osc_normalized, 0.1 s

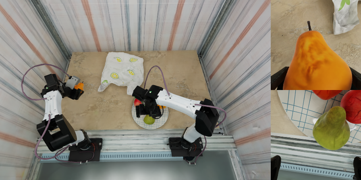R 137 -70 126, -10 8 -99, 6 -99 -9, 95. L 307 364 154, 56 -25 -79, -45 -89 -3, 66. Camera -169 -7 965, 50 0 -87, -1 -100 -1

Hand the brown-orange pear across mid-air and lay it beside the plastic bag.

[0.005, 0.005, 0.003, 0.004, -0.005, 0.001, -0.99, 0.006, 0.041, -0.013, 0.016, 0.047, 0.009, -0.06]
